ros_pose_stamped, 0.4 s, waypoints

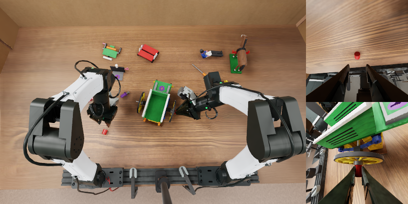R 261 -85 62, -12 79 -60, 83 -25 -50, 16. L 216 233 63, -44 13 -89, -29 -96 1, 39. Camera 59 26 791, 32 0 -95, -2 -100 0
right_pose: {position: {x: 0.2613, y: -0.0846, z: 0.0623}, orientation: {x: -0.773, y: -0.447, z: -0.167, w: 0.417}}
right_gripper: {position: 0.0157}
left_pose: {position: {x: 0.2156, y: 0.2327, z: 0.0626}, orientation: {x: -0.961, y: 0.141, z: 0.235, w: 0.032}}
left_gripper: {position: 0.0390}

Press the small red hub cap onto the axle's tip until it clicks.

right_pose: {position: {x: 0.2615, y: -0.0847, z: 0.0622}, orientation: {x: -0.773, y: -0.447, z: -0.167, w: 0.417}}
right_gripper: {position: 0.0000}
left_pose: {position: {x: 0.2119, y: 0.2352, z: 0.0547}, orientation: {x: -0.958, y: 0.136, z: 0.250, w: 0.034}}
left_gripper: {position: 0.0381}
